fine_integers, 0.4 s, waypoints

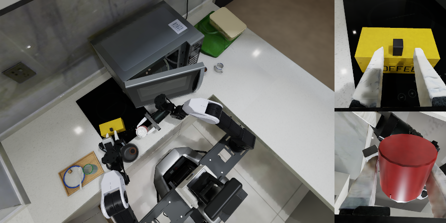R 391 38 114, 0 99 -17, -97 -4 -25, 56. L 493 170 83, 90 -36 -26, -37 -93 0, 35. Camera 164 69 926, 26 -23 -94, -66 -75 0
39078,3785,11392,-14579,11260,9497,5627,49285,17036,8266,22858,-4384,17536,3534

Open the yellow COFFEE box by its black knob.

39078,3784,11392,-14578,11247,9489,1607,51550,16530,6868,22140,-4155,18335,3430
